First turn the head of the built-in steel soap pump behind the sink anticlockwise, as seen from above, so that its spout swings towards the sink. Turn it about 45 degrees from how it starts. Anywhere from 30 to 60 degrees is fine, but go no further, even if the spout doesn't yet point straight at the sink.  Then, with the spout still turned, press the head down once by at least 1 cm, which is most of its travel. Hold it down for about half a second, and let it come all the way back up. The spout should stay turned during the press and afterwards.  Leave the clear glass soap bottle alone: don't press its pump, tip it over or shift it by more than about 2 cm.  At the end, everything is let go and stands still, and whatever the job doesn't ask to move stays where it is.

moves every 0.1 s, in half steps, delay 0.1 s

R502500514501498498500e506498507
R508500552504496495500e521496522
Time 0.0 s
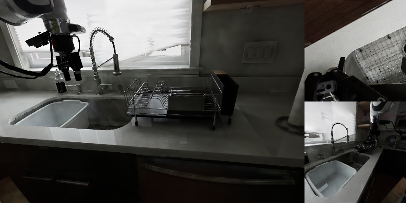C523 R418547408509599490422513561087e353471312

R512500610511492490500e542494549
R510504680519486482500e565494586
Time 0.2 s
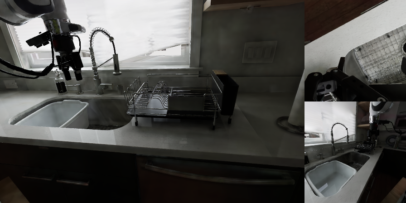C523 R418546411510599492421513560087e354471313

R501512743525482478500e581498624
R477526796529480478500e586510661
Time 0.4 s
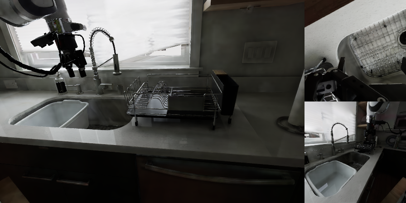C523 R418546428516599500419513557087e359470319

R480526727520486485500e566512632
R455538749524484486500e557528652
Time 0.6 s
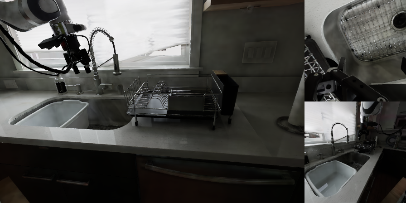C523 R415547444520598507417513554087e363471326

R420546777533480486500e541546667
R434532718527484488500e527540630
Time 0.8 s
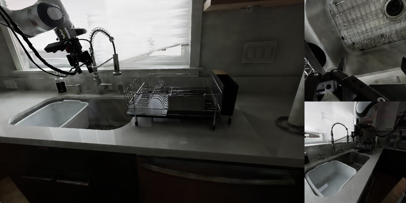C523 R412550461523596514415512551087e367472337

R387548739530480492500e513558648
R350560748534476493500e495576658
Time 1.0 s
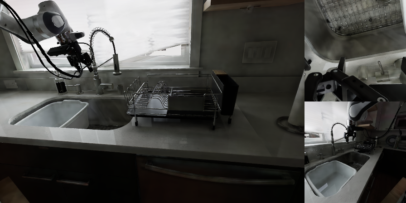C523 R401554483524594525412510546087e369476349

R384544691527482493500e492562621
R351560692528480495500e478578628
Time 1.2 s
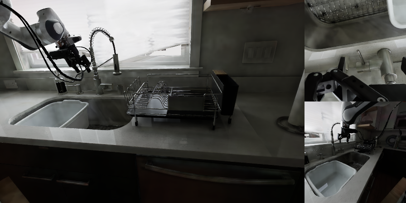C523 R392557495523592533409508542087e368479356

R334566680529478498500e467586623
R318566673533476499500e457592617
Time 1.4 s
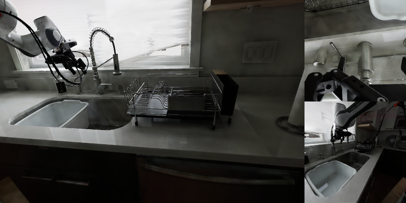C523 R380562508521589540407505537087e367484365

R326564644528478501500e455588600
R376550602520486500500e463570573
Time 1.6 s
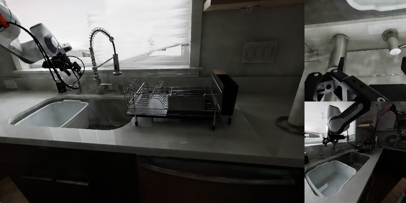C523 R365567520517586548405502530087e364490373

R439524563512494499500e480546546
R490502537508500497500
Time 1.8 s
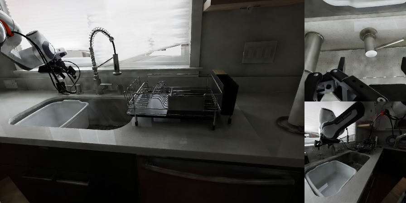C523 R352573528514584553403500526087e361496379

R513490521506502496500
R517488510505502498500
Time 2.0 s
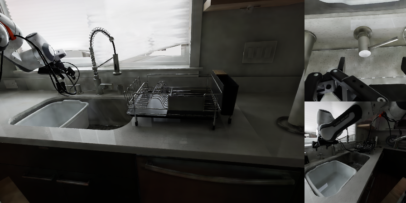C523 R351573529514583554403500526087e360497380

R511492505
R508498501
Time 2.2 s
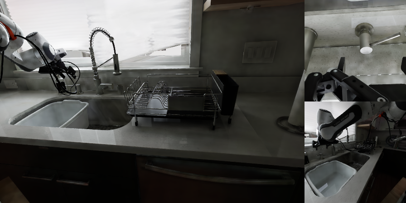C523 R352572530514583554403500526087e360498380

R508498501
R508500501
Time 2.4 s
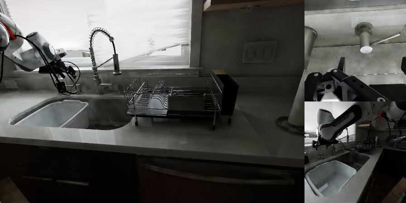C523 R352572530514583555403499526087e360498380

R508500501
R508500501
R508500501
R508500501
R506500501
R504500500
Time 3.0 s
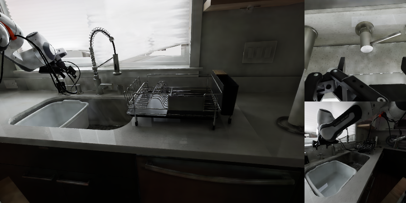C523 R353572530514582555403500526087e360498380

hold
hold
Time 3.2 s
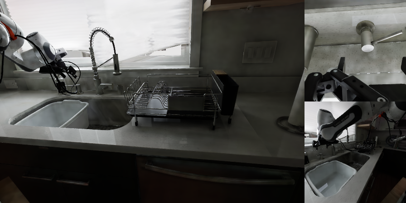C523 R353571530515582555404500526087e360498380

hold
hold
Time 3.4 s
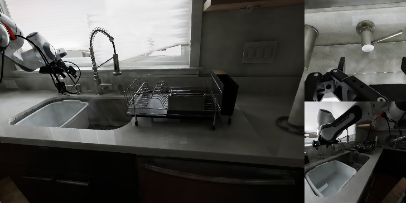C523 R353572530515582555404500526087e360498380

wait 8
R502524516501510498466
R502548534501520498466
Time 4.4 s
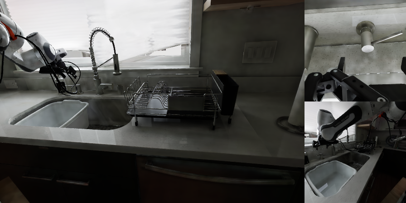C523 R353572530515582555404500527086e360498381

R502560545501524498469
R500568555501526498479
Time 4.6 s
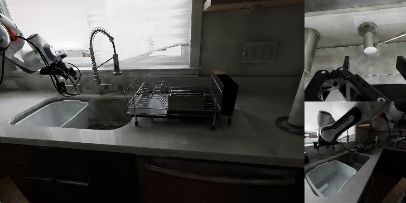C523 R354576532518582555405499533066e359500383

R501562557502526496488
R504552554502524496500
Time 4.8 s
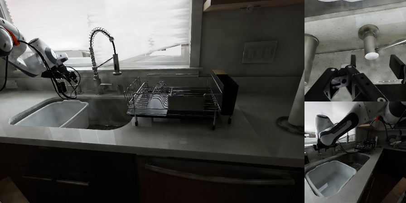C523 R354582534521582554408499538054e357505386

R504540550502520496500
R503530543500518496500
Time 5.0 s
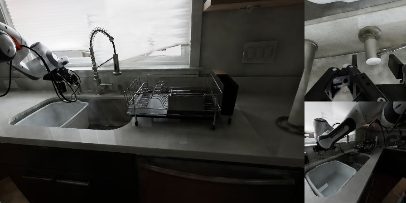C523 R355585537523581553409499542054e356508388

R504522535500516496500
R504516530500512496500
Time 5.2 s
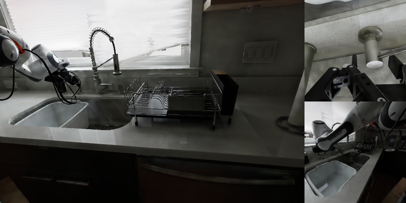C523 R355587539526581552411499545054e355512390

R502514525500510496500
R504514521499510497500
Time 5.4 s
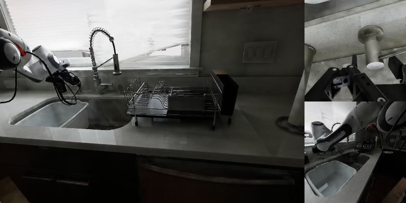C523 R356589541527581552412499548054e355515392

R503516519499510497500
R501516518497510497500
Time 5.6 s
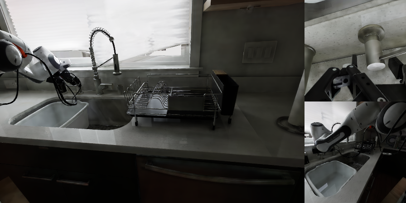C523 R356590542528581552413499549054e355517393

R500512515497508497500
R495508511497506497500
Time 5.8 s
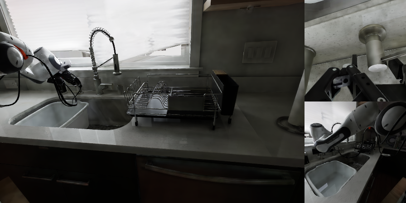C523 R357591543529581551414499551054e354519394

R494504508
R493502506
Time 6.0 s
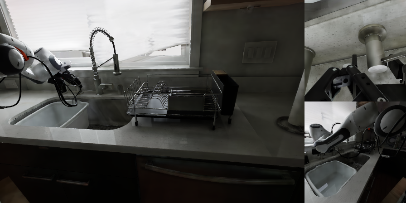C523 R357592543530580551414499552054e354520394

R494500504
R495500502
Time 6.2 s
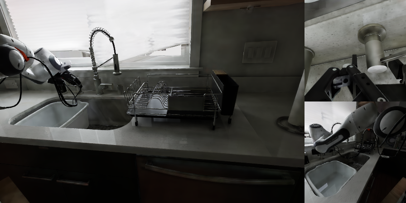C523 R357592544530580551415499552054e354521394

R496500500
R496502500
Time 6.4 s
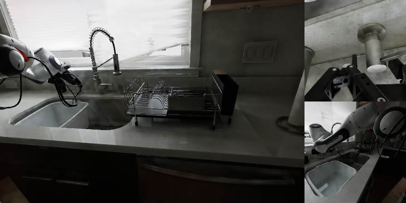C523 R357591544530580551415499552054e354521395

R496502500
R494502499
R494502499
R494502499
R494502499
R496502500
R495502502
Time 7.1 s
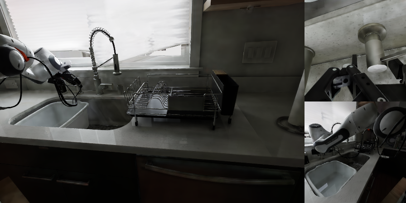C523 R357591544531580551415500552054e354521395

R495502502
hold
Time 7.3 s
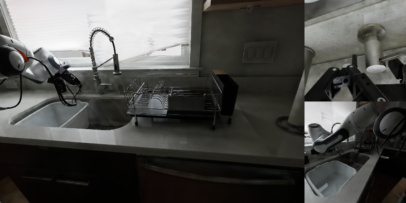C523 R357591544531581550415500553054e354522395

hold
hold
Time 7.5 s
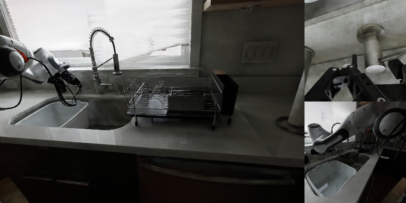C523 R356591544531580550415500553054e353522395

hold
R498500499500500500460
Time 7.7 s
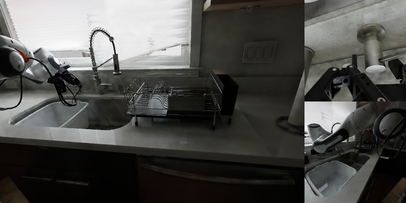C523 R357592544532580550415501553054e353522395

R498500499500500500460
R498500499500500500460
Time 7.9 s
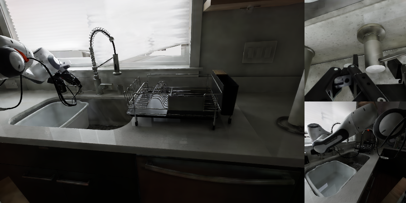C523 R356591544532580550415501553042e353522395

R500502500499500502460
R500502500499500502467
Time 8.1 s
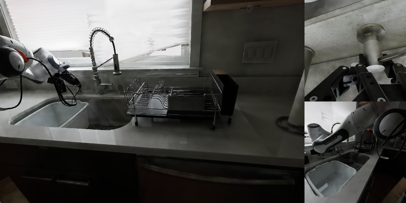C523 R356591544532580550415501553032e353522395

R503502499499500502469
R503502499499500502469
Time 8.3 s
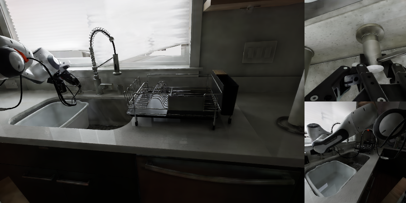C523 R356591544532580550415501553030e353522395

R503502499499500502469
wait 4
R501502498499490502490
R499500497499480502490
R499500497499464502490
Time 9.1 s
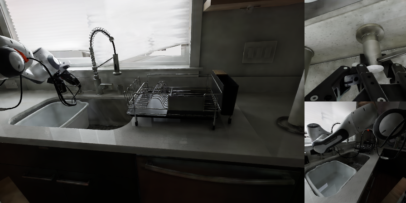C523 R356591544532580550415501552030e353522395

R497500497500452500490
R497500497502444501490
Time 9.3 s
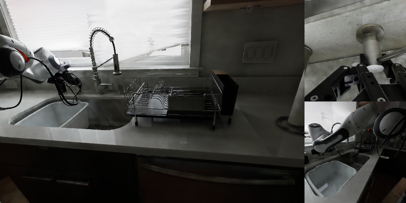C523 R356591544528581551412501547030e355521395

R496500498504440502490
R496500498504438502490
